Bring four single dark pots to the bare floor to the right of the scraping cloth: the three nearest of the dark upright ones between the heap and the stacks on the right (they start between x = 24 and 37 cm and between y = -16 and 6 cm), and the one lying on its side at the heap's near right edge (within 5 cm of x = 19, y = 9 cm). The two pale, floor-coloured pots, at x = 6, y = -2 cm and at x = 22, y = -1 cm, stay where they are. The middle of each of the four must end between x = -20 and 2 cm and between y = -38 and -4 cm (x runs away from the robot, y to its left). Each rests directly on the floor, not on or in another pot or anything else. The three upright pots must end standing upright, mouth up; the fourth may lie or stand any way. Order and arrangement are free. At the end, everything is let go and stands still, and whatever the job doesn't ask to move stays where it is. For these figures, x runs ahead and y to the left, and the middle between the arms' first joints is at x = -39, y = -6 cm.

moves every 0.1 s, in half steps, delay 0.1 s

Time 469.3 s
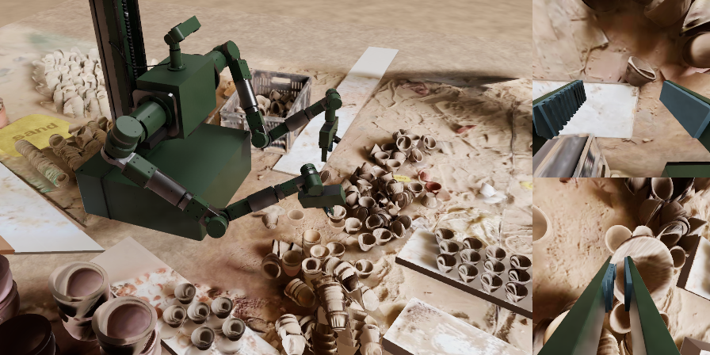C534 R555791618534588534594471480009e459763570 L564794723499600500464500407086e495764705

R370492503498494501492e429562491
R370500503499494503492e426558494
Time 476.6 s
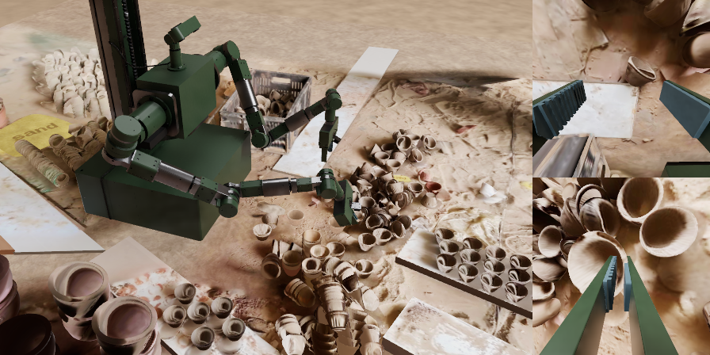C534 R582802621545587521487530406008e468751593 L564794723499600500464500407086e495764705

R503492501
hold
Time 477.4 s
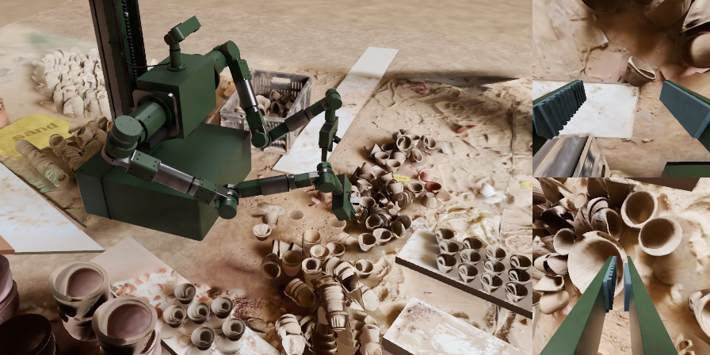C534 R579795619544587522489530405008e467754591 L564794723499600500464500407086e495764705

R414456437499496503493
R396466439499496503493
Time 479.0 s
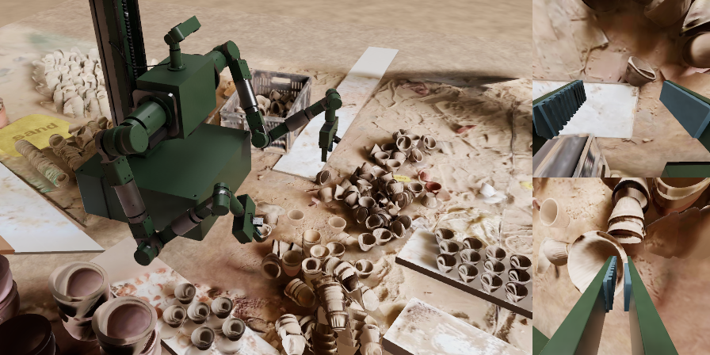C534 R492802592540589523495527404008e401792574 L564794723499600500464500407086e495764705

R486564507
R491544503
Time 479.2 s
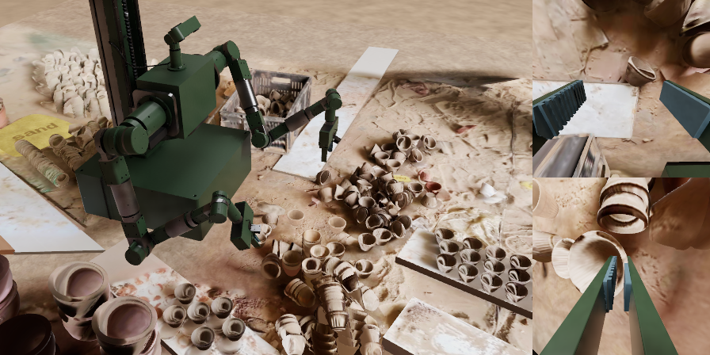C534 R490810593539589523495528404008e394793576 L564794723499600500464500407086e495764705

R496536501
R498532501
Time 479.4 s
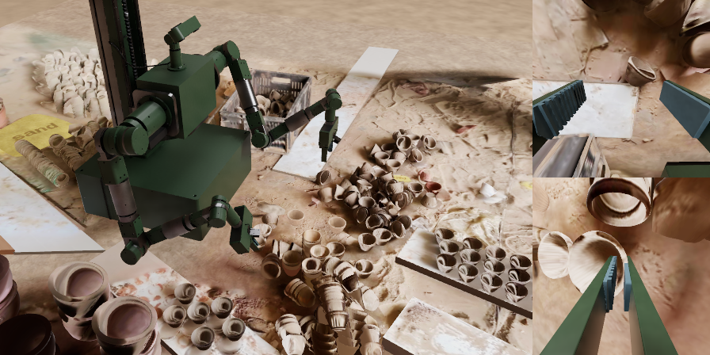C534 R490815594539589523495528404008e390793576 L564794723499600500464500407086e495764705

R500518500500500500527
R500504500500500500527
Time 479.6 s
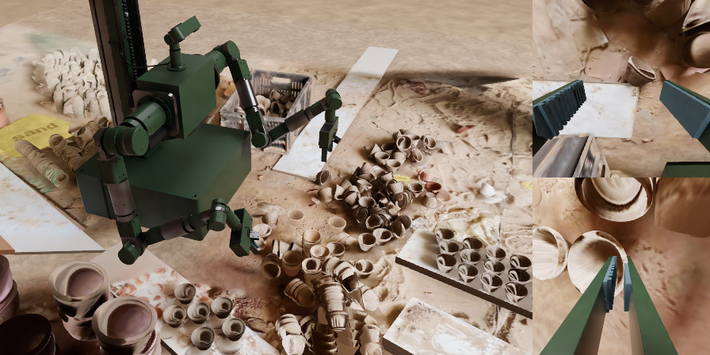C534 R490817594540589523495528404014e389793576 L564794723499600500464500407086e495764705

R500502500500500500515
hold
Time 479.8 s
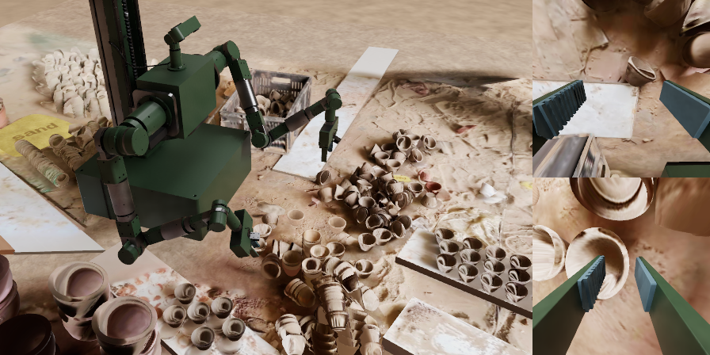C534 R490818594540589523494528404034e388793576 L564794723499600500464500407086e495764705

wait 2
R497476497
R495452498
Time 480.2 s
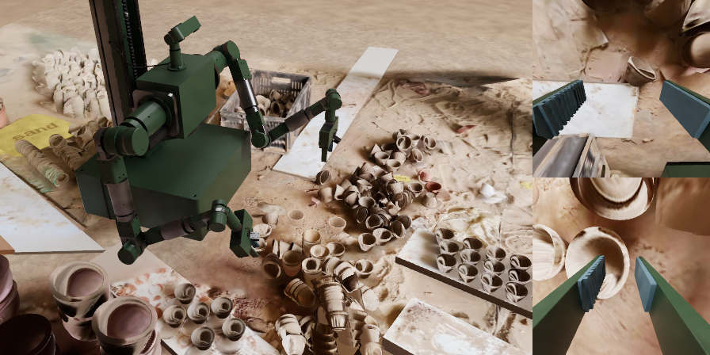C534 R489817594539589523495527404034e389793576 L564794723499600500464500407086e495764705

R513426500497494497500
R530410500495490493500
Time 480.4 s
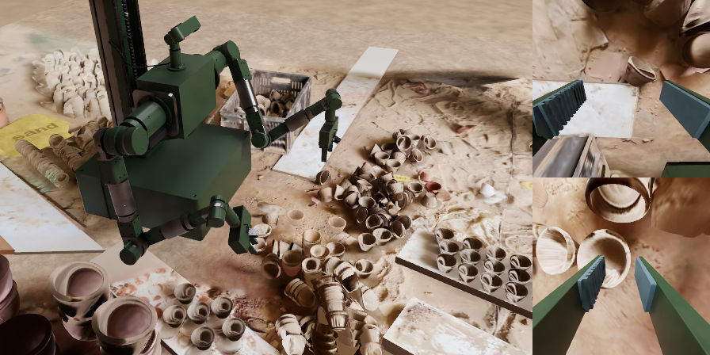C534 R489811593539589523496526404034e392793575 L564794723499600500464500407086e495764705

R564412507489478487500
R592416514483468483500
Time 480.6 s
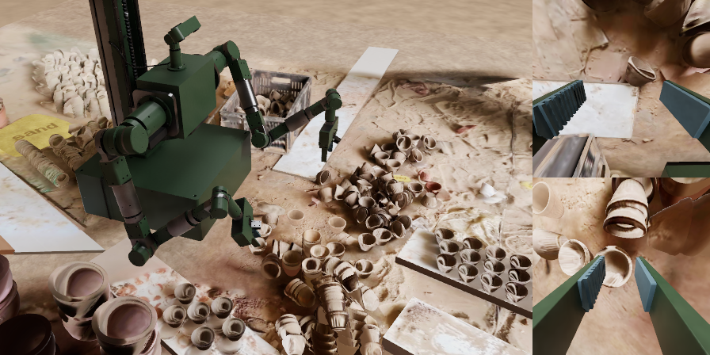C534 R493802593540589522502524403034e402791573 L564794723499600500464500407086e495764705

R610438517483468483500
R622456517483468483500
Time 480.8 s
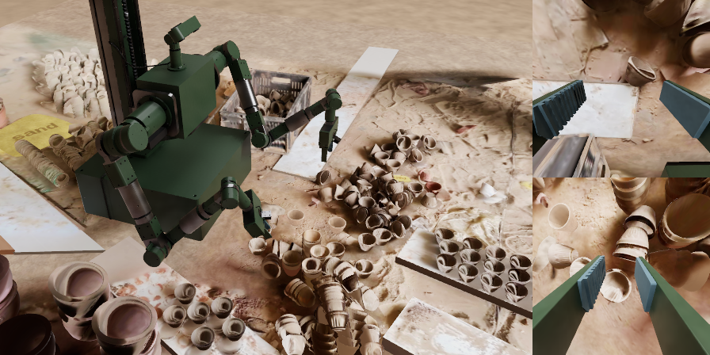C534 R504794594543587522515517403034e414789570 L564794723499600500464500407086e495764705

R625476518485472486500
R626486520487476488500
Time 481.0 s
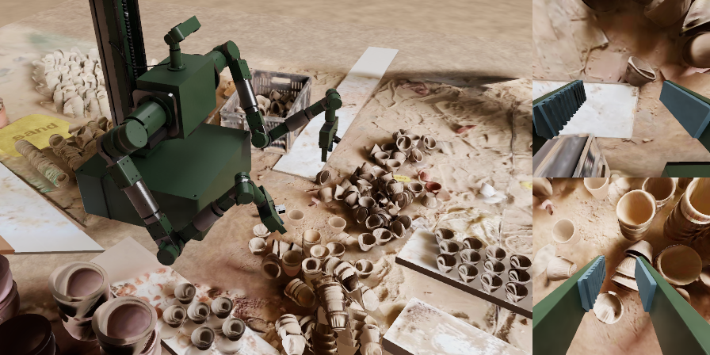C534 R517791596546586522527510404034e425785568 L564794723499600500464500407086e495764705

R628490521487474486500
R628494521484470484500
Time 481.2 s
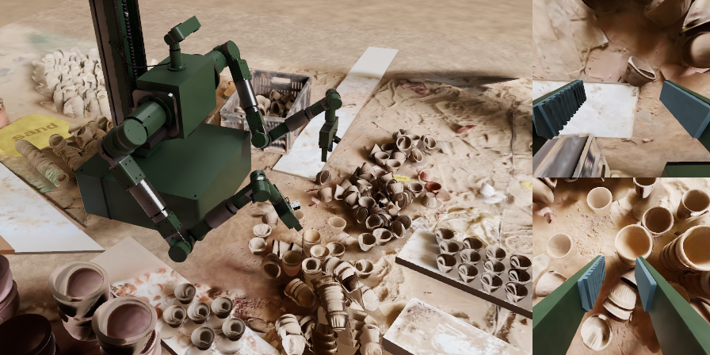C534 R530790598548585522537504407034e434781567 L564794723499600500464500407086e495764705

R628502521484470484500
R627508519485472486500
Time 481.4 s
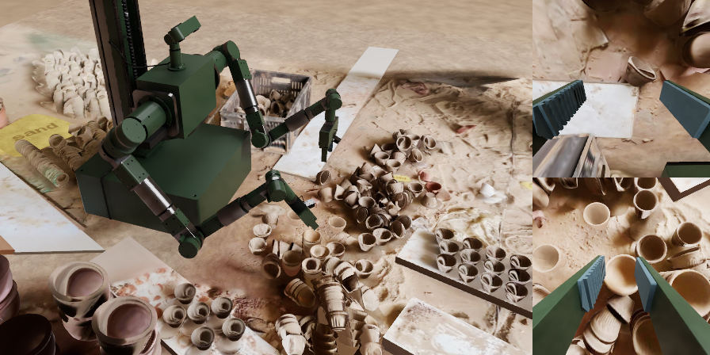C534 R544790600550584522547495412034e442776567 L564794723499600500464500407086e495764705

R624522520485470486500
R619536520486470484500
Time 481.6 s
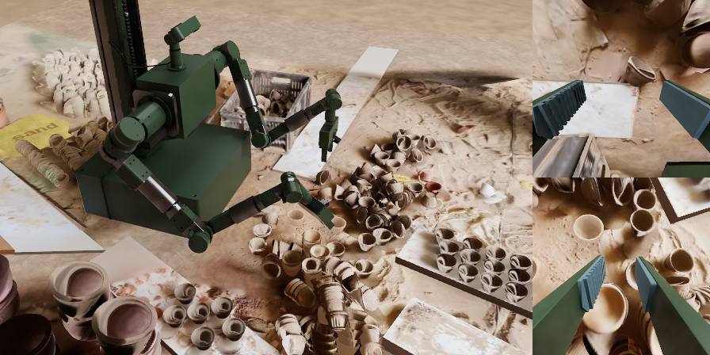C534 R558792602552582523556487418034e449771567 L564794723499600500464500407086e495764705

R603546515486472484500
R586560515487474486500
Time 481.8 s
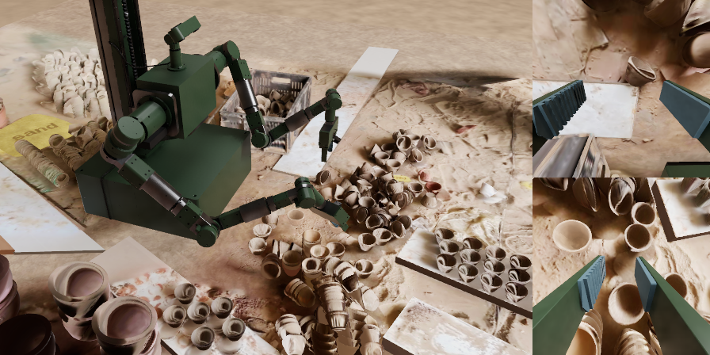C534 R570797604554581525565479427034e455767568 L564794723499600500464500407086e495764705

R560548513490482491500
R537534508494488494500
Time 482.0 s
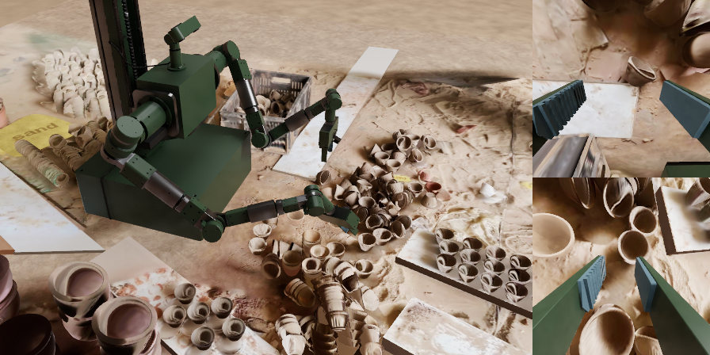C534 R578803605555579526570473434034e458764569 L564794723499600500464500407086e495764705

R518518504497494497500
R505504502
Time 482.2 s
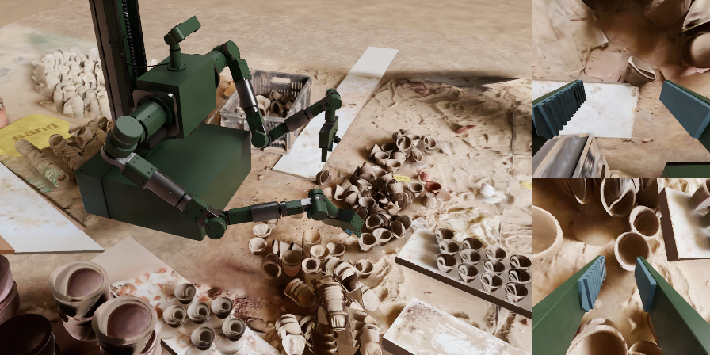C534 R581806605556579526572470437034e460762570 L564794723499600500464500407086e495764705

hold
hold
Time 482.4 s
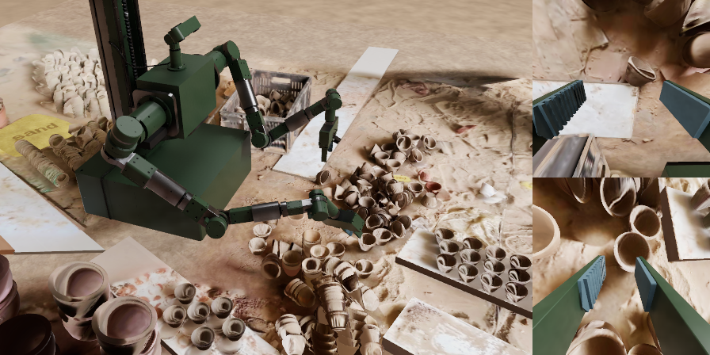C534 R582806606556579526572470437034e460762570 L564794723499600500464500407086e495764705

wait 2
R506512506
R512522515
